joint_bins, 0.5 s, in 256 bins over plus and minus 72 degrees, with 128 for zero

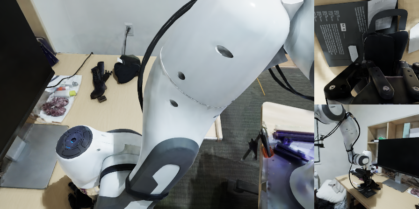R joints 14 40 4 -113 -4 154 12, 571 189 37, -1 2 -100, -17 99 2, 36. Camera 371 316 723, 19 -59 -78, -95 -31 0

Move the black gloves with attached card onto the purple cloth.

129 128 127 128 129 128 127 1
